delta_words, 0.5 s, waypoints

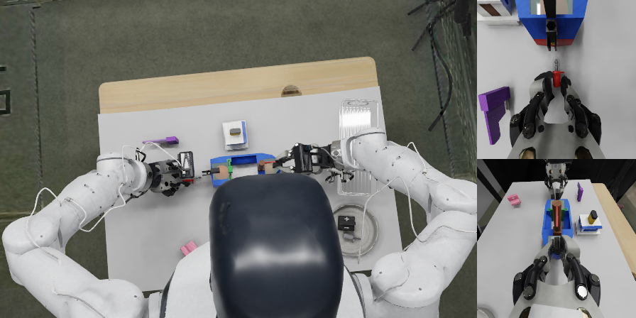R 103 1527 239, -93 34 -9, -10 0 100, 11. L -147 1601 210, 63 77 7, 12 -1 -99, 13. Camera 1625, 0 99 16, 100 0 0

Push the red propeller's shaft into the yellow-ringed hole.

R close 11 L right 16 away 3 cw 1 tipright 1 close 13
